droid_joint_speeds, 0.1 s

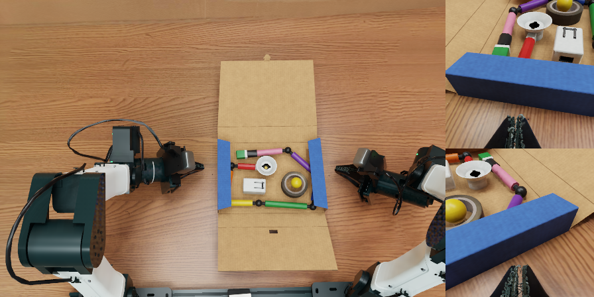R joints -30 104 40 -28 -65 -95, 283 -244 42, 45 78 -43, 88 -48 4, 0. L joints -2 105 38 2 63 65, 298 91 46, 16 -89 -42, -99 -16 -5, 0. Camera 20 33 895, 36 0 -93, -3 -100 -1

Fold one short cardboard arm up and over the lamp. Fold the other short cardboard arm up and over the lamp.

[0.05, -0.01, -0.11, 0.29, -0.01, 0.18, 1.00, -0.07, 0.01, -0.10, 0.28, -0.08, -0.20, 1.00]
